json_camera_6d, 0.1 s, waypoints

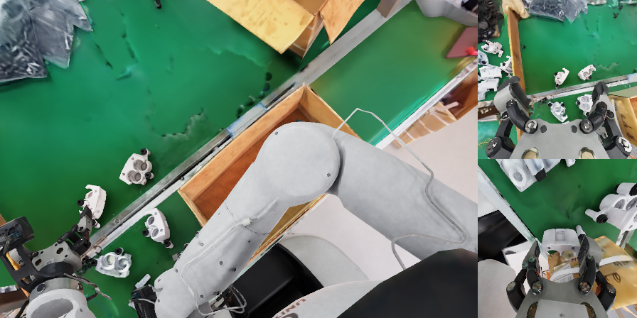R -106 255 862, -7 9 99, -36 -93 6, 80. L -342 123 699, -38 -58 72, 87 -48 8, 120. Camera 958, 0 -22 -98
{"right": {"position": [-0.106, 0.255, 0.862], "rotation": [-0.932, 0.348, -0.102, -0.355, -0.933, 0.061], "gripper": 0.080}, "left": {"position": [-0.342, 0.123, 0.699], "rotation": [-0.303, -0.657, -0.690, 0.873, -0.482, 0.076], "gripper": 0.120}}

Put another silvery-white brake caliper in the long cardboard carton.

{"right": {"position": [-0.103, 0.246, 0.822], "rotation": [-0.933, 0.347, -0.095, -0.353, -0.934, 0.059], "gripper": 0.039}, "left": {"position": [-0.342, 0.123, 0.699], "rotation": [-0.303, -0.657, -0.690, 0.873, -0.482, 0.076], "gripper": 0.120}}
